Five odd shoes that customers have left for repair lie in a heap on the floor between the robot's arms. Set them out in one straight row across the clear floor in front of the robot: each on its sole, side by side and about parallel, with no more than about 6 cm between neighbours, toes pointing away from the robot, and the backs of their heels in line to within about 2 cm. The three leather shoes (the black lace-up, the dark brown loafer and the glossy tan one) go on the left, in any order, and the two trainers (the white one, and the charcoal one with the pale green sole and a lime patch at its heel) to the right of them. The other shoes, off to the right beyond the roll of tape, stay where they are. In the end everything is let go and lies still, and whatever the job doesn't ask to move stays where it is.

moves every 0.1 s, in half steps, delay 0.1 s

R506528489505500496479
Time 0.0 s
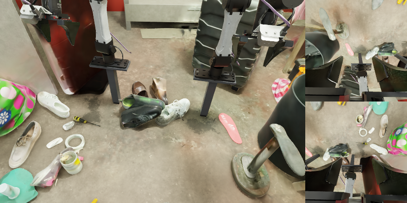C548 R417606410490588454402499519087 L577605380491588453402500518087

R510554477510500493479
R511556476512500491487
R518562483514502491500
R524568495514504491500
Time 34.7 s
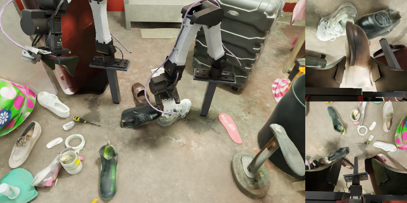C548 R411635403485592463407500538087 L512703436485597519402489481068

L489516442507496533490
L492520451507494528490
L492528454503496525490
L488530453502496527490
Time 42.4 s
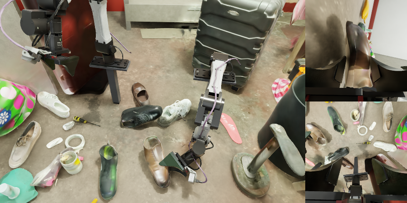C548 R411635403485592463407500538087 L511740356417529452476404485068

L498484496490500503490
L498484493490500503490
L498482493490500503490
L498482493490500503490
L498482493490500503490
L496482492489500504490
L496482492489500504490
L496482492489500504490
L495488486489500504490
L493494482489500504490
L493502482489500504490
L496512489492500504490
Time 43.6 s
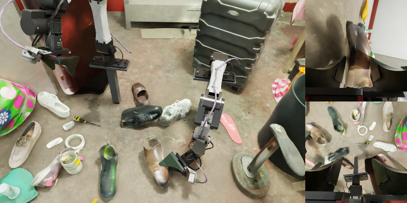C548 R411635403485592463407500538087 L510740355417528451476404485068

L500524503
L503532510
L502524507500502500520
L500512503497502500520
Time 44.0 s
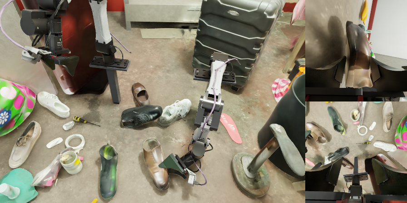C548 R411635403485592463407500538087 L510742354417526451477404488069

L500504500497500500518
L502510504
L502512504
L502512504
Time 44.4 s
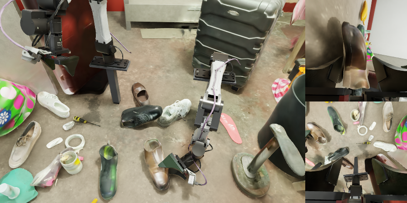C548 R411635403485592463407500538087 L510742353417525450478403488087

L502512504
L511510508
L523510513
L534506518
L545506524
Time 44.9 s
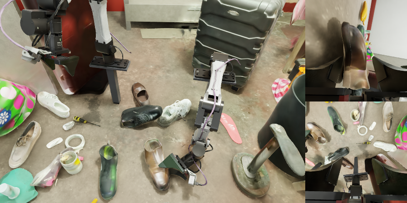C548 R411635403485592463407500538087 L511742353417525450478403488087

L563506536502502497500
L574502541501504498500
L561496536498506499500
L551468549489518494500
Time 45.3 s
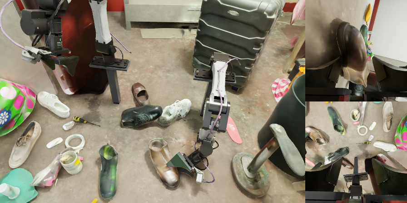C548 R411635403485592463407500538087 L521745357419529449477404481087

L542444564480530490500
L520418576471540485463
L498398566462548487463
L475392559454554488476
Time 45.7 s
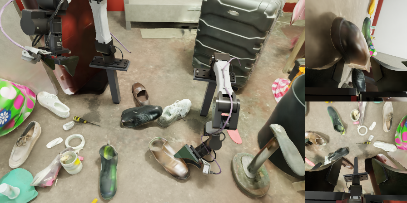C548 R411635403485592463407500538087 L529741368417534455470406485070

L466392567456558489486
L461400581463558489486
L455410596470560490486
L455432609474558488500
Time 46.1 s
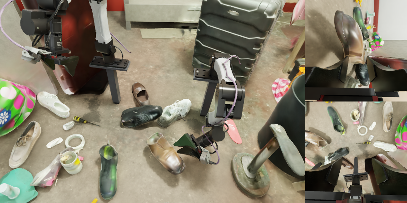C548 R411635403485592463407500538087 L527723373411528464463409518052

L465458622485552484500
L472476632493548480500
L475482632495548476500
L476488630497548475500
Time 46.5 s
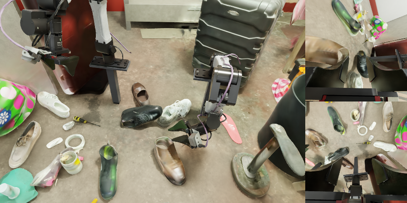C548 R411635403485592463407500538087 L520710383406525478467420549051

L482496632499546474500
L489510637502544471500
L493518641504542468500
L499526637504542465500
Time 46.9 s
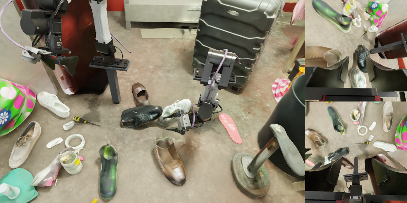C548 R411635403485592463407500538087 L513702394404527492475434571051

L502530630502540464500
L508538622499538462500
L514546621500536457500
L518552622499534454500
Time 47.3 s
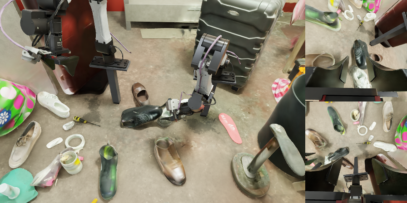C548 R411635403485592463407500538087 L508699405405531505487447584051

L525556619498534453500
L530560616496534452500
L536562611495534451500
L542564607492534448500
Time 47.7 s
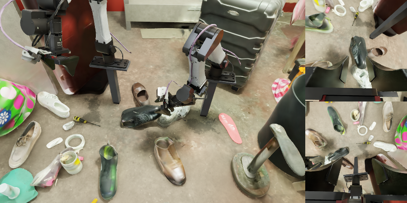C548 R411635403485592463407500538087 L501699417410539517502466594051

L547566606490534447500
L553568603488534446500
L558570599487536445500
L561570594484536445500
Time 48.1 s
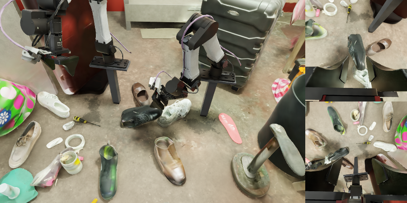C548 R411635403485592463407500538087 L496700427416548525518482597051

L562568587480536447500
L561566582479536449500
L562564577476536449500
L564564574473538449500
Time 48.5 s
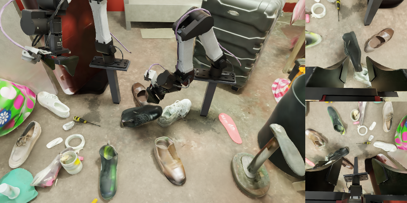C548 R411635403485592463407500538087 L493703438424557530534496594051

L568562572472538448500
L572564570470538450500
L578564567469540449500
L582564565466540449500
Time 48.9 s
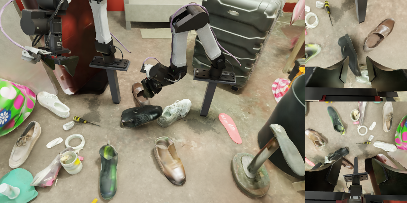C548 R411635403485592463407500538087 L490705448431564534551510585051

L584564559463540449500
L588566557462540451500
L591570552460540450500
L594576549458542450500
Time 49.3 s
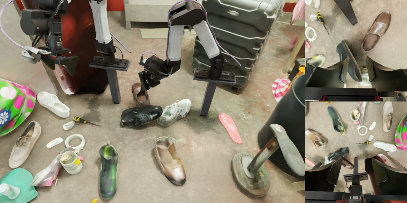C548 R411635403485592463407500538087 L487707459438570536567523571051

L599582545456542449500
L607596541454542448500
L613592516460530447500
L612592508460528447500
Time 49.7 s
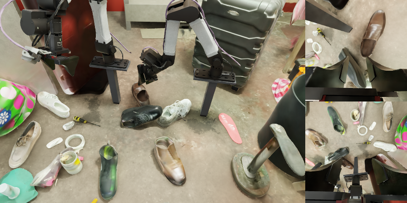C548 R411635403485592463407500538087 L484709472444575536579533552051

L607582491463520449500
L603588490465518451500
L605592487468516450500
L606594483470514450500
